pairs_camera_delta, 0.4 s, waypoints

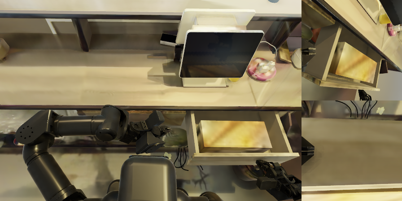R 570 324 1025, -21 -27 94, 2 -96 -28, 0. L 78 139 902, 75 5 66, 36 81 -47, 0. Camera 958, 2 -51 -86

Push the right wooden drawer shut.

R: position x=-18 y=-68 z=+37 rotation rx=+0.9 ry=-0.7 rz=-0.6 | L: rotation rx=+0.1 ry=+0.0 rz=+0.0
